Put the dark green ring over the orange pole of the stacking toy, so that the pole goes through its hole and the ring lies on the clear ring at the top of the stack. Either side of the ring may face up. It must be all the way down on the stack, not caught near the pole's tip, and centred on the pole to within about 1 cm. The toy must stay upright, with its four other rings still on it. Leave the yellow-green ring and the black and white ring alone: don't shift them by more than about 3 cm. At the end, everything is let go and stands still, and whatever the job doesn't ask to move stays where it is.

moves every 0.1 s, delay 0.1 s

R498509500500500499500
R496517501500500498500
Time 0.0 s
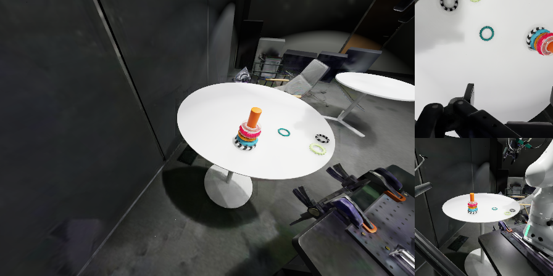C547 R626506365471596506413476458088e656434241

R492531502499500496500
R489541503499501495500
R488547504500501494500
R488549505500501493500
R488549504500501493500
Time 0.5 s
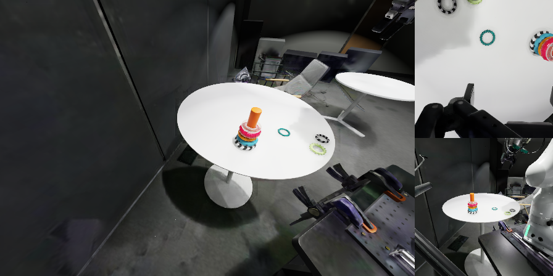C547 R622517365474596504412478458088e654434244

R489548504500501492500
R493535504500501494500
R493534504500501494500
R493536505501501493500
R491541505501501493500
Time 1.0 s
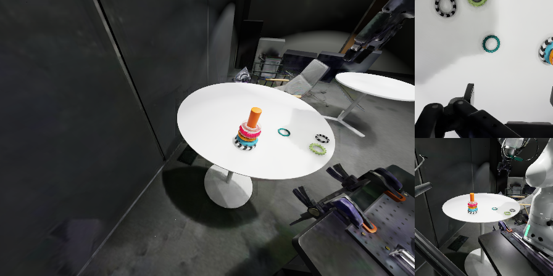C547 R617533366480598502411483458088e650434251

R493533504500501494500
R492536504500501494500
R492537505500501493500
R491542505500501493500
R493534504501501494500
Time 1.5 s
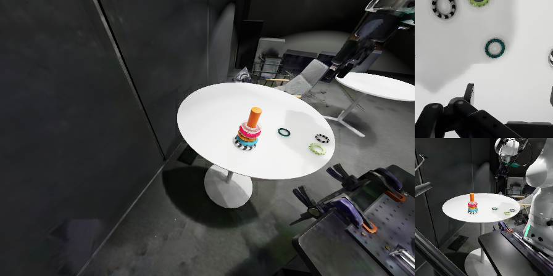C547 R613547367486599501410487459088e646435258

R492537505501501494500
R493538505501501493500
R491543505500501493500
R493534504500501494500
R493537505500501494500
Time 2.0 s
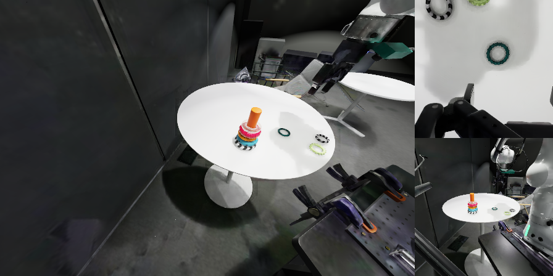C547 R609560367491600501409492460088e641436265

R494538506500501494500
R493542507500501493500
R494534508501500494500
R493536509501500495500
R493538510501500497500
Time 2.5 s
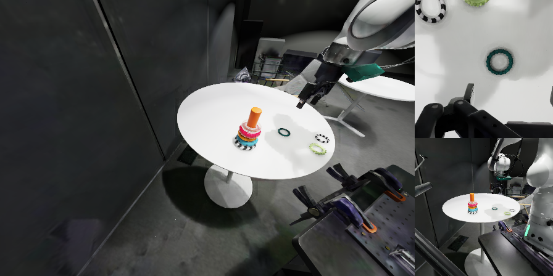C547 R606576366497600499408497460088e634441275

R493543510
R495534509
R494535508
R494532508
R494530508
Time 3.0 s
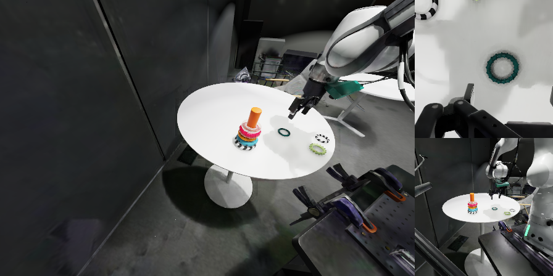C547 R604590367500600499409500459088e628446283

R494527508
R495523508
R496517507
R497513507
R498511507
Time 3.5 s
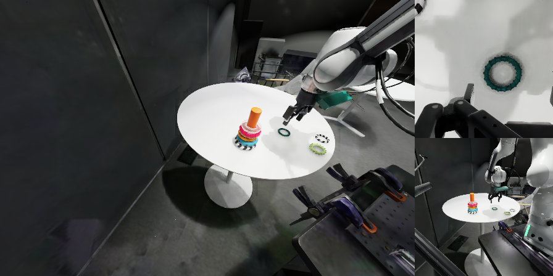C547 R603599367501600499408501460088e625450288

R498510507
R498510506
R498511506
R498510506
R499507506
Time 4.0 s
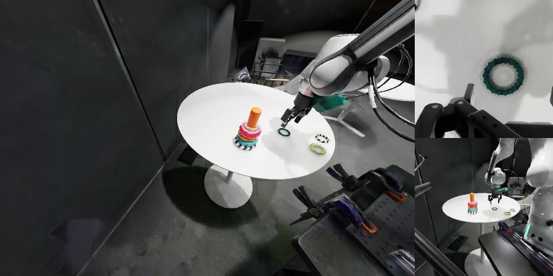C547 R603602368501600499408501460088e624452290

R499504506
R499502506
R498501506
R498501505
R499501504
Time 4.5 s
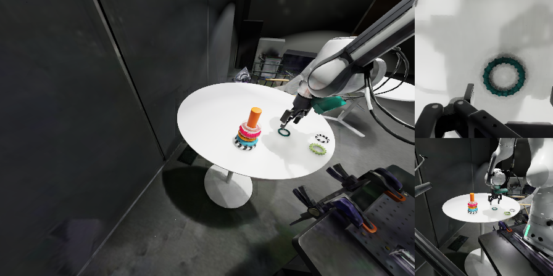C547 R603604368501600499408500460088e623453291

R500501503
hold
hold
hold
hold
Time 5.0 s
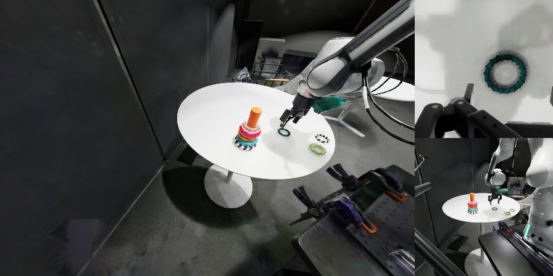C547 R603604369500600500408499460088e624454292

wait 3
R501502499
R501505499
R502513499
R502519499
R502519500
R502518500
R501515501
R500513502
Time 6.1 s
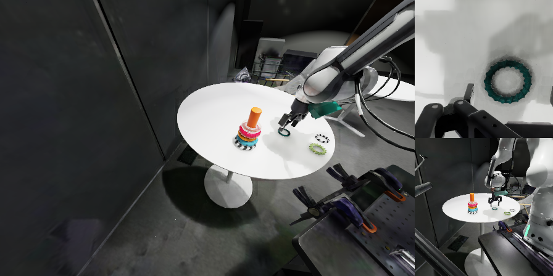C547 R603610369500600500408500460088e622457295

R500511502
R500510502
R500510502
R500510501
R500507501500500500460
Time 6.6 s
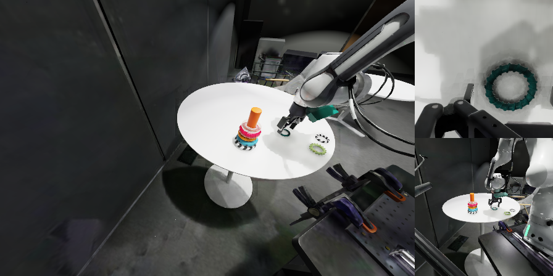C547 R604614369500600500408500460088e622459297

R499504501500500500460
R499502501500500500460
R499500501500500500460
R500500501500500500460
R500500500500500500460
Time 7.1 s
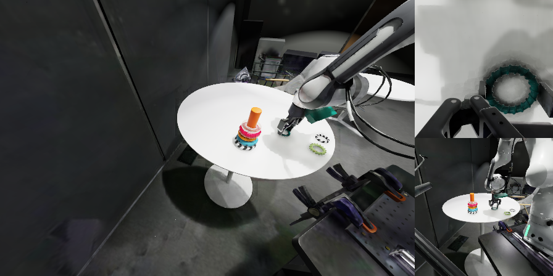C547 R603615369500600500408500460064e621460298

R500501500500500500460
R500500500500500500460
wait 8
R500493500
R499487500
R496469498
R493452495
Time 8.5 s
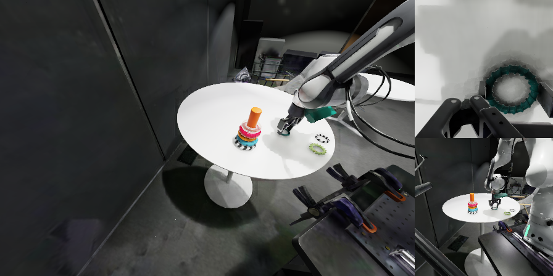C547 R603614370499600500408500460064e622459297

R487434490
R484423484
R479420478498501498490
R478421473498501497490
R475427470498501497490
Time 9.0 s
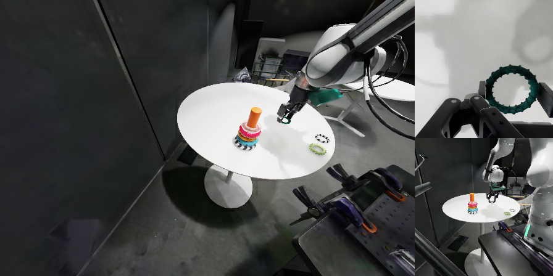C547 R594594371497600502409498460064e624451288

R473432469498501497490
R470439468498501496490
R467443469498501496490
R466454471498501496490
R467462475498501496490
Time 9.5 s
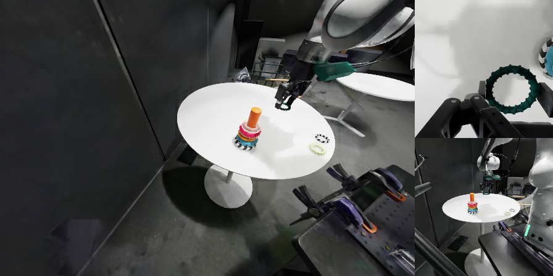C547 R579571364497600501409497459064e627442274

R470470478499502496490
R469479480499502496490
R468485480499502495490
R468488480499501495490
R479492486499501495490
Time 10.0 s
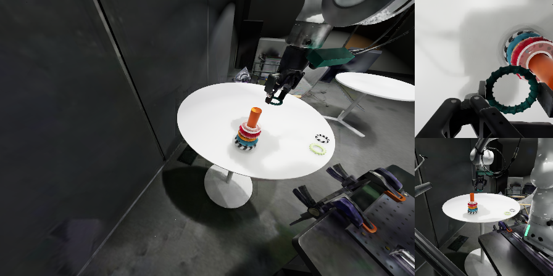C547 R563562357496600500409496459063e626441270

R483497489499501495490
R486502492499502495490
R487504493500502495490
R487505493500502495490
R489504494500501495490
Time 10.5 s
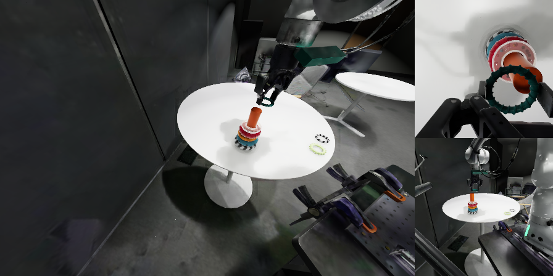C547 R553561352496600500409496459063e624441269

R492503495500501495490
R495502497500501495490
R497502497500501495490
R497502497500501495490
R497503497500502495490
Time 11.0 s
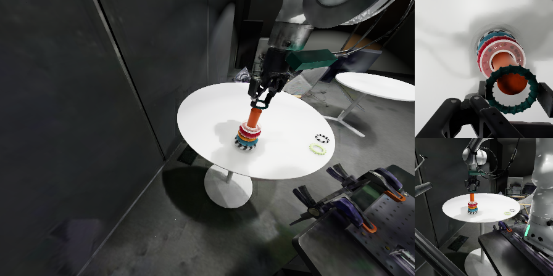C547 R548563351496600500409496459063e621442270

R498502497500502495490
R500501498500501495490
R503500498500501495490
R505500499500501495490
R506499499500501495490
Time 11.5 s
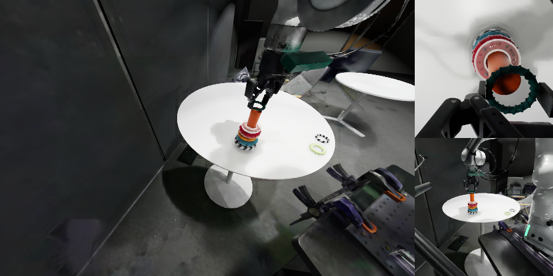C547 R546564350496600499409496459063e620443271

R506499498500501495490
R506499498500501495490
R505499499500501496490
R503499499
R502500500
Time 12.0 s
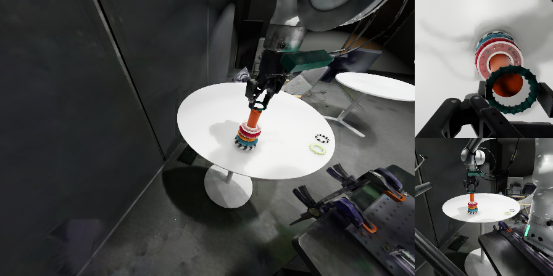C547 R547563350499600499408499460063e620443271

hold
hold
hold
hold
hold
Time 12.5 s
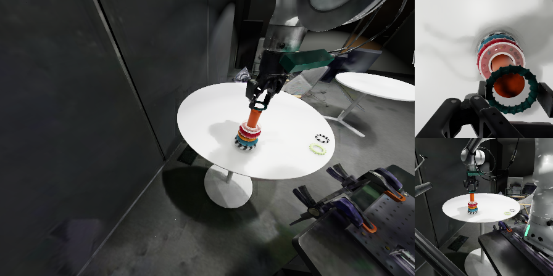C547 R548564350500600499408500460063e619443271

hold
R500503500
R500506500
R500510500
R500513500
R499516501
R498517501
R497522502
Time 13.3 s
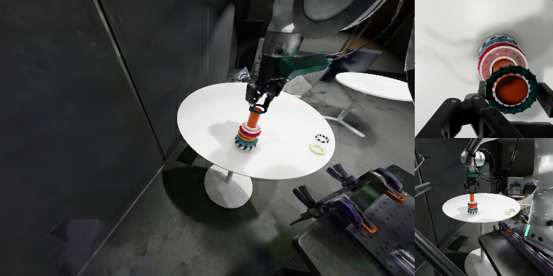C547 R548567349502600498408501460063e618444272

R497527502502500502490
R497529502502500502490
R498528501502500502490
R498524500502500503490
R499517500502500503490
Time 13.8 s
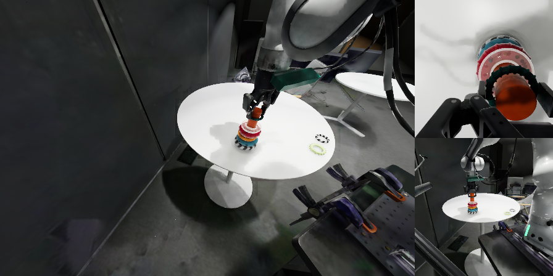C547 R548575350503600498408502460063e615447275

R499513500502500503490
R499511499502500503490
R499510499502500503490
R499511499501500503490
R499510499501500503490
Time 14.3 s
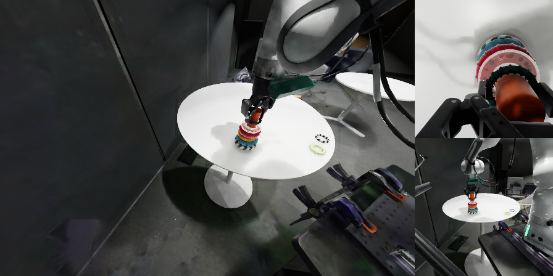C547 R548580350503600499408502460063e613449277

R499509499501500503490
R499508499501500503490
R499506499501500503490
R498505499502500503490
R498503499502500503490
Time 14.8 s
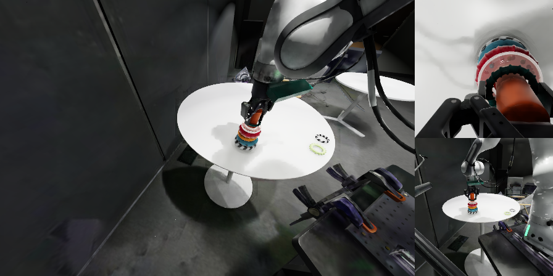C547 R548583350503600499408502460063e612450277

R498503499501500503490
R499502499501501503490
R499502499501501503490
R500502499501501503490
R500501498
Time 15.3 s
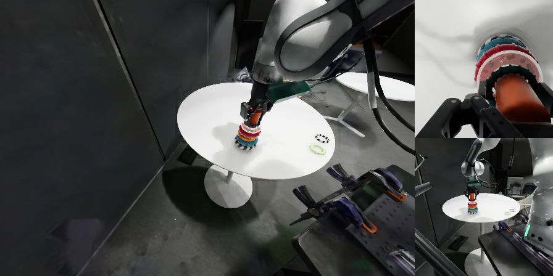C547 R547583350502600500408502460063e612450277

R500500497
R500498498
R500497498
R500497499
R501497499
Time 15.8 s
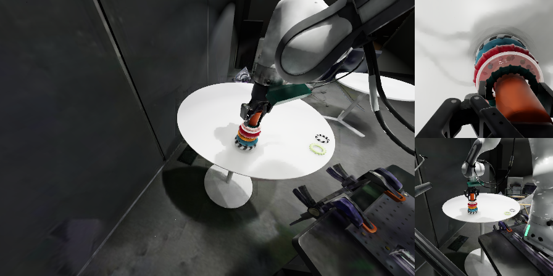C547 R547584350501600500408501461063e612450277

R501497499
R501497498
R501498498
hold
hold
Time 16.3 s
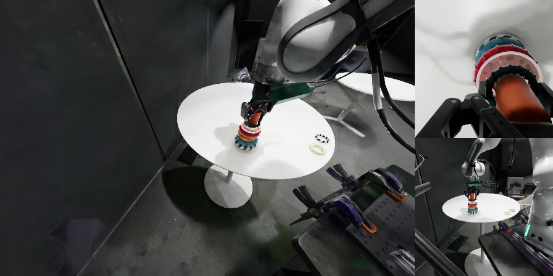C547 R548583350500600500408500461063e612449277

hold
hold
hold
R500500500500500500526
R500500500500500500526
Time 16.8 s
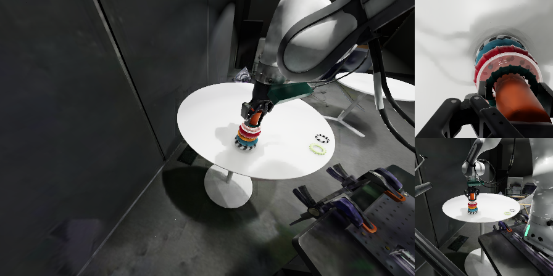C547 R548583350500600500408500461063e613449277

R500499500500500500526
R500498500500500500518
R500491500500500500510
R500484500
R500467500
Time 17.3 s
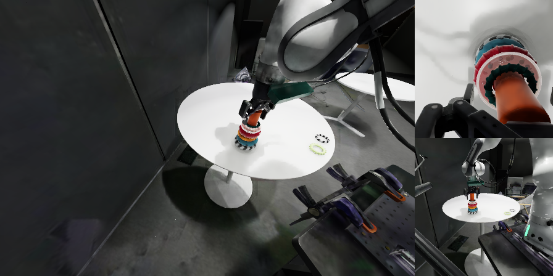C547 R547582350500600500408500461089e613449276

R501452499
R502441498
R502435499
R503446500
R504459501
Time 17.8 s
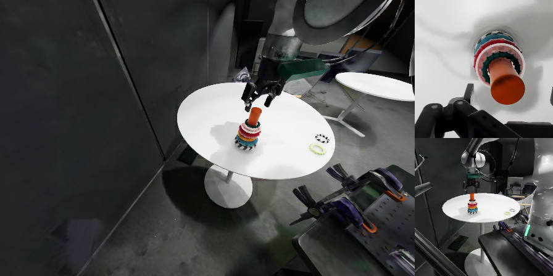C547 R547568350498600500408498460089e618444272

R504478502500500497500
R504492504500500496500
R504499505500500496500
R503501505500500496500
R503501506500500496500
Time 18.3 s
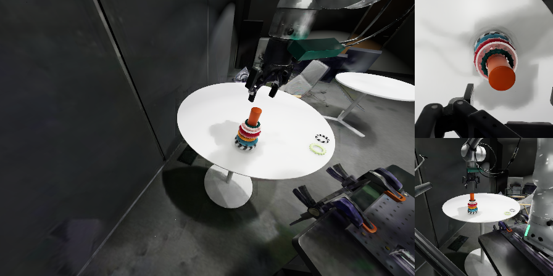C547 R547557348497600500408497460089e623441268

R503501506500500496500
R502501507500500497500
R500501506
R498502504
R498502502
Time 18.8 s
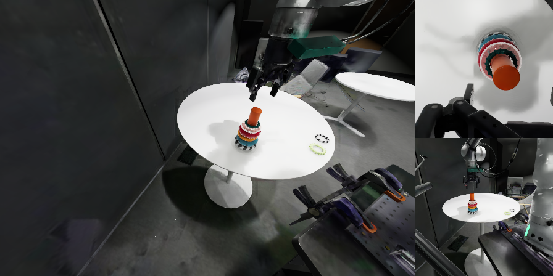C547 R548557349499600499408499460089e622441268

R498502500
hold
hold
hold
hold
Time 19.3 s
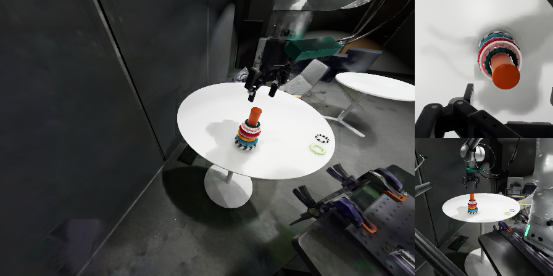C547 R547558350500600499408500460089e621442269

hold
hold
hold
hold
hold
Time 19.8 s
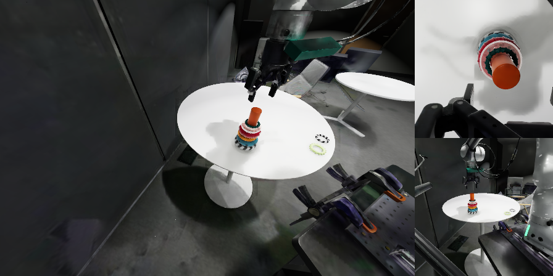C547 R547558350500600499408500460089e621442269

hold
hold
hold
hold
hold
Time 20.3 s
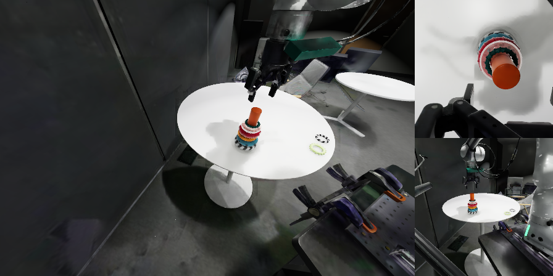C547 R547558350500600499408500460089e621442269

hold
hold
hold
hold
hold
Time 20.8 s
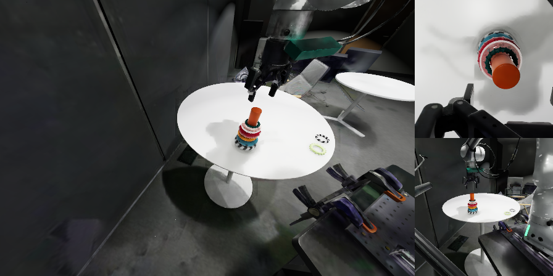C547 R547558350500600500408500460089e621442269

done
